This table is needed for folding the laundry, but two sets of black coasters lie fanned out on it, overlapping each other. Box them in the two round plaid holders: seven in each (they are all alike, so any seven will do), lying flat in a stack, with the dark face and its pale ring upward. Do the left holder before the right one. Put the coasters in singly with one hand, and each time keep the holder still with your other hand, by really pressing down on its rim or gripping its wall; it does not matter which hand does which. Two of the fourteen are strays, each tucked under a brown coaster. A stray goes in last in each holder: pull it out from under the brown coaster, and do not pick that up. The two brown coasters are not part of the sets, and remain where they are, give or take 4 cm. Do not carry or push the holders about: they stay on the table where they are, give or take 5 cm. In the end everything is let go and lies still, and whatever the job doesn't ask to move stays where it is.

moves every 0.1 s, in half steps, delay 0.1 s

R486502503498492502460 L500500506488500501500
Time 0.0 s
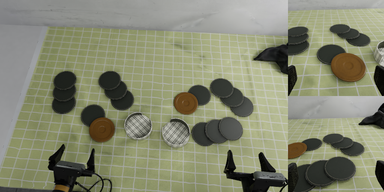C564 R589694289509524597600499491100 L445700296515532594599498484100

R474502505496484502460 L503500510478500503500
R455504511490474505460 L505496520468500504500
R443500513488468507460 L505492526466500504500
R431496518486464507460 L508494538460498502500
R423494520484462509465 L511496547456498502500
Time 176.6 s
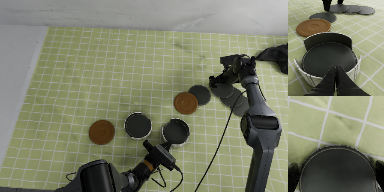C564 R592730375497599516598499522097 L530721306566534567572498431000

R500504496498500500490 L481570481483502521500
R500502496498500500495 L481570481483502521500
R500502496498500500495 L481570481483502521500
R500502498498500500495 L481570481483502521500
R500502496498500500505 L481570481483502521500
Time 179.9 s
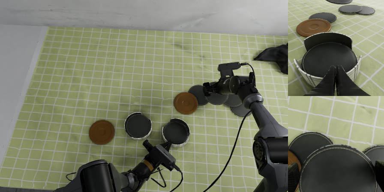C564 R579713360495592539599499514096 L530721306566534567572498431000

R434482462516510503500 L481570481483502521500
R449482477514506503500 L481570481483502521500
R449484477512506501500 L481570481483502521500
R442486471514506501500 L481570481483502521500
R432488460514508503500 L481570481483502521500
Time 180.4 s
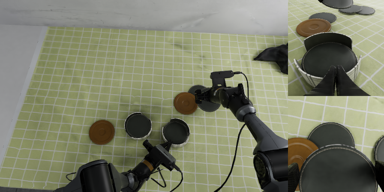C564 R569712352498590544600498509096 L530721306566534567572498431000

R447488475512506503500 L481570481483502521500
R447486477512506503500 L481570481483502521500
R440486469512506503500 L481570481483502521500
R428486458514506505500 L481570481483502521500
R444488473512504505500 L481570481483502521500
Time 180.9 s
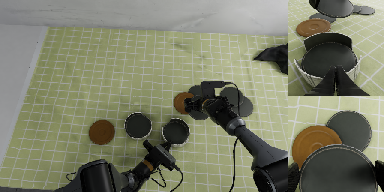C564 R558712342501588548600497504096 L530721306566534567572498431000

R444488473512504505500 L481570481483502521500
R438490467512504503500 L481570481483502521500
R425492456512506503500 L481570481483502521500
R425496450510508503500 L481570481483502521500
R431498450508510504500 L481570481483502521500
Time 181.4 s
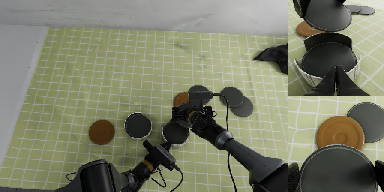C564 R548711335501585553600497502096 L530721306566534567572498431000

R452498463506508502500 L481570481483502521500
R462502472506506502500 L481570481483502521500
R467508476504504502500 L481570481483502521500
R477518479 L481570481483502521500
R485526481 L481570481483502521500
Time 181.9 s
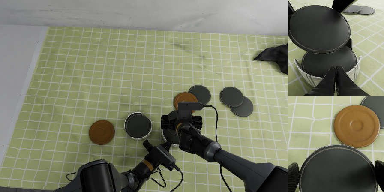C564 R537711327502582557600499497096 L530721306566534567572498431000

R493522488 L481570481483502521500
R491520488 L481570481483502521500
R489518489 L481570481483502521500
R487518487 L481570481483502521500
R487514491 L481570481483502521500
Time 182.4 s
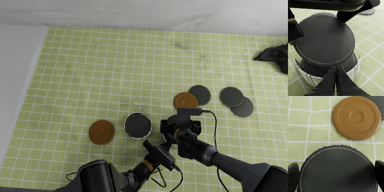C564 R537715323504582557600498495096 L530721306566534567572498431000

R487512491 L481570481483502521500
R487512489 L481570481483502521500
R487514487 L481570481483502521500
R487514487 L481570481483502521500
R487510491 L481570481483502521500
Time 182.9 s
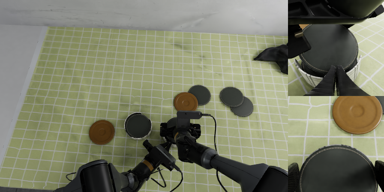C564 R537717321504582557600498495096 L530721306566534567572498431000

R488506495 L481570481483502521500
R488504499 L481570481483502521500
R488504499 L481570481483502521500
R488504499 L481570481483502521500
R488504499 L481570481483502521500
R488504499 L481570481483502521500
R488504499 L481570481483502521500
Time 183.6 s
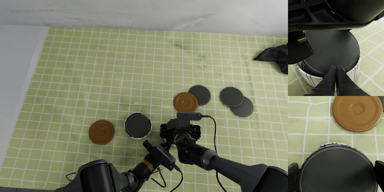C564 R537718320504582557600498495096 L530721306566534567572498431000

R490504501 L481570481483502521500
R492502500 L481568481483502521500
R496500500 L481568481483502521500
R496498502 L481570481483502521500
R498498502 L481570481483502521500
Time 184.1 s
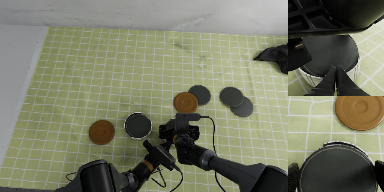C564 R536719320503582557600499496096 L530721306566534567572498431000

L481570481483502521500
R496498502 L481568481483502521500
L481568481483502521500
L481570481483502521500
R498498502 L481570481483502521500
R498498502 L481568481483502521500
R498498502 L481568481483502521500
L481570481483502521500
L481570481483502521500
L481568481483502521500
L481568481483502521500
L481570481483502521500
R498498502502500500514 L481570481483502521500
L481568481483502521500
L481568481483502521500
L481570481483502521500
L481570481483502521500
L481570481483502521500
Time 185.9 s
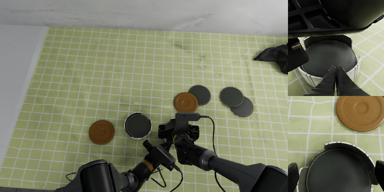C564 R536719320503582558600499497098 L530721306566534567572498431000

R517484511496500500500 L481568481483502521500
R533468522494498500500 L481568481483502521500
R563464545490494499500 L481570481483502521500
R583468557486492501500 L481570481483502521500
R596480569484488501500 L481568481483502521500
R600490573484486503500 L481570481483502521500
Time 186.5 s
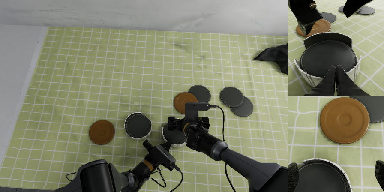C564 R544715326504585553600497497098 L530721306566534567572498431000

R600496575486486503500 L481570481483502521500
R600502577486486501500 L481568481483502521500
R600506577486486501500 L481568481483502521500
R602506574484486501500 L481568481483502521500
R606508572482486499500 L481568481483502521500
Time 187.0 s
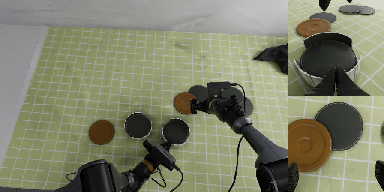C564 R566714342499590543600499505098 L530721306566534567572498431000

R606508570482486499500 L481570481483502521500
R606512568480486499500 L481570481483502521500
R604514566478488499500 L481568481483502521500
R593522559474488499500 L481568481483502521500
R581528550470490500500 L481570481483502521500
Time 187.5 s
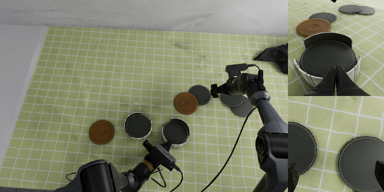C564 R590717361498596528599498514098 L530721306566534567572498431000

R556528533474492499500 L481568481483502521500
R539524518476494499500 L481568481483502521500
R520512505486496499495 L481570481483502521500
R512502497492496498495 L481570481483502521500
R508496498498498500495 L481568481483502521500
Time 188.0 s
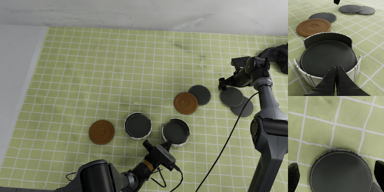C564 R600723367497599513598500518095 L530721306566534567572498431000

R506494500 L481568481483502521500
R506496498 L481568481483502521500
R506496498 L481570481483502521500
R506496498 L481570481483502521500
R506498498 L481568481483502521500
R506498498500498500506 L481568481483502521500
R506496498500498500506 L481570481483502521500
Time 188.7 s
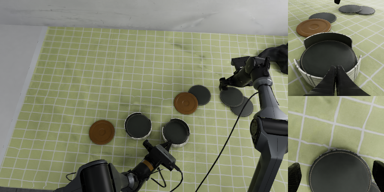C564 R600723368498599513598500518093 L530721306566534567572498431000

R506496498 L481570481483502521500
R506496498 L481568481483502521500
R506496498 L481568481483502521500
R506496498 L481570481483502521500
R504496498 L481570481483502521500
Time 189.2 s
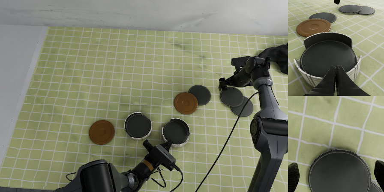C564 R600723368498599513598500519097 L530721306566534567572498431000

R502498498 L481570481483502521500
R500498500 L481568481483502521500
L481568481483502521500
L481570481483502521500
L481570481483502521500
L481570481483502521500
L481568481483502521500
R500516504498502500500 L481570481483502521500
R500532508498502498500 L481570481483502521500
R500534508 L481570481483502521500
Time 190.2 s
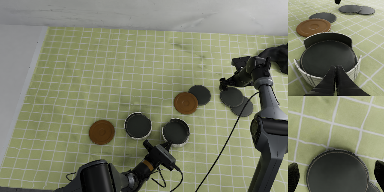C564 R601723368498599512598500519097 L530721306566534567572498431000

R498534504496500498500 L481568481483502521500
R498530506 L481568481483502521500
R498522504 L481570481483502521500
R500516500 L481570481483502521500
R500512492500502498500 L481570481483502521500
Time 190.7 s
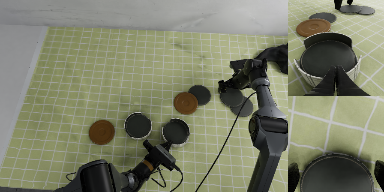C564 R601729367498600510598500519097 L530721306566534567572498431000

R499506486 L481568481483502521500
R501500488 L481570481483502521500
R501500488 L481570481483502521500
R503500488 L481570481483502521500
R503500490 L481570481483502521500
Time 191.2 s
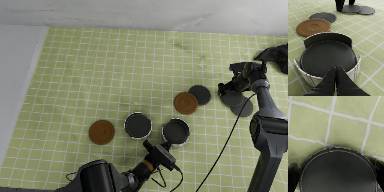C564 R601730364498600508598500519097 L530721306566534567572498431000

R504500492 L481570481483502521500
R504500496502500500495 L481570481483502521500
R504500498502500500495 L481568481483502521500
R502500498502500500490 L481570481483502521500
R502500500502500500495 L481570481483502521500
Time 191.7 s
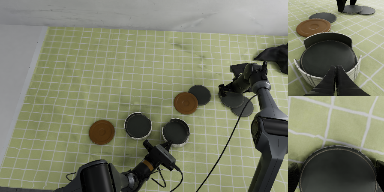C564 R601730363499600509598500519097 L530721306566534567572498431000

R502500500502500500495 L481570481483502521500
R502500502502502500495 L481570481483502521500
R502500502502502500505 L481570481483502521500
R502500500 L481570481483502521500
L481570481483502521500
L481570481483502521500
L481570481483502521500
L481570481483500521500
L481570481483502521500
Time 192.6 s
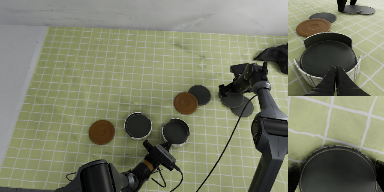C564 R601730363499600509598500519096 L530721306566534567572498431000

L481570481483502521500
L483570481483502521500
L481570481483502521500
R500492502 L481570481483502521500
R500480502 L481570481483502521500
R490466497506502502500 L481570481483502521500
R479450491514502501500 L481570481483500521500
R459432478526504505500 L481570481483502521500
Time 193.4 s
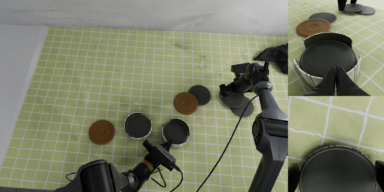C564 R602728362499599511598499518096 L530721306566534567572498431000

R439424475534506506500 L481570481483502521500
R424432474534508506500 L481570481483502521500
R418444472530508504500 L481570481483502521500
R418456470524508505500 L481570481483502521500
R443472481516504503500 L481570481483502521500
